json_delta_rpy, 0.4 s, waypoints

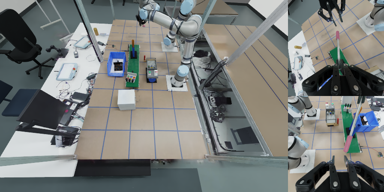R 395 -347 363, 1 43 -90, 100 -3 0, 37. L 479 -146 426, 12 -38 -92, -85 44 -29, 11. Camera 461 1142 1032, -4 -49 -87, -100 0 5

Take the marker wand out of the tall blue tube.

{"right": {"position": {"x": 0.1, "y": -0.1, "z": -0.2}}, "left": {"position": {"x": -59.0, "y": -11.2, "z": -131.4}, "rotation": {"roll": -17.3, "pitch": 21.1, "yaw": 14.1}, "grip": 0.00}}
